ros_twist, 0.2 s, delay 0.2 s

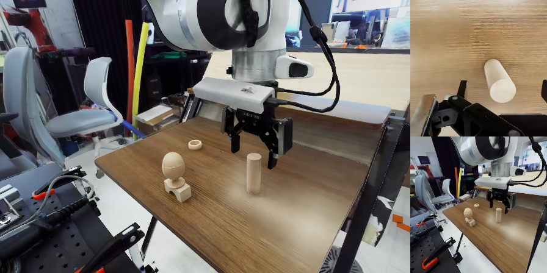R 618 -154 83, -2 2 -100, 1 100 2, 88. Camera 286 -385 334, 60 67 -43, 72 -69 -7

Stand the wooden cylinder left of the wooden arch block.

twist: {linear: {x: -0.001, y: 0.000, z: -0.004}, angular: {x: 0.00, y: 0.00, z: 0.00}}
gripper: {position: 0.087}
